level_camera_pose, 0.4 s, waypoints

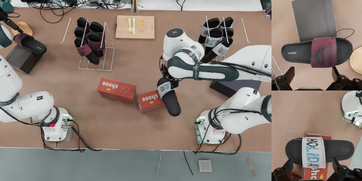R 200 869 347, 10 96 -25, 39 -27 -88, 89. L -816 907 753, 26 96 -14, -78 29 56, 89. Camera 1108, 0 95 33, 100 -1 0
R550717337510596475539473412089 L296727438526596486422529556089

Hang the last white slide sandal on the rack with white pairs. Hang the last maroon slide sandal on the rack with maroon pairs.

R550719337511596475537472411090 L288730437523596485421527555090
